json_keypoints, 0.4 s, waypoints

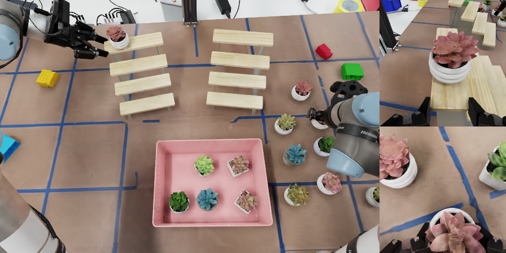R 525 -444 22, 35 -12 -93, -34 -94 0, 62. L 744 283 177, 13 -76 -64, -98 -17 0, 51. Camera 165 -18 802, 41 3 -91, -1 -100 -4
{"right": {"points": [482.3, -429.5, 133.6, 538.6, -405.7, 22.6, 511.1, -482.8, 22.2]}, "left": {"points": [727.8, 373.9, 254.0, 708.5, 276.9, 177.2, 778.8, 289.3, 177.1]}}

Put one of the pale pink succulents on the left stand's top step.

{"right": {"points": [498.6, -390.2, 221.1, 548.3, -385.0, 110.0, 534.2, -424.7, 109.8]}, "left": {"points": [727.7, 373.9, 254.0, 728.2, 280.4, 177.2, 759.0, 285.8, 177.1]}}
